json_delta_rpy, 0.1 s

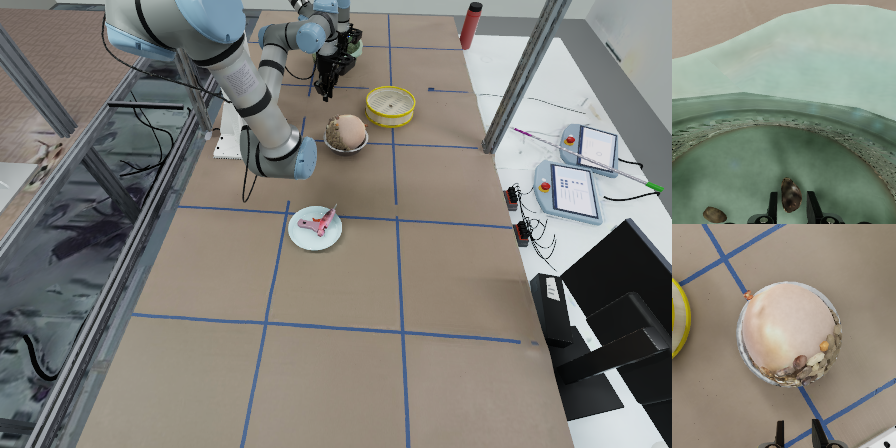R 322 8 211, 0 0 -100, -51 -86 0, 27. L 346 569 25, 0 0 -100, -35 -94 0, 28. Camera 422 -1139 995, -3 58 -82, 100 6 0

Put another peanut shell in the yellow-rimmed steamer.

{"right": {"grip": 0.32}, "left": {"position": {"x": 0.0, "y": 0.0, "z": -0.9}}}
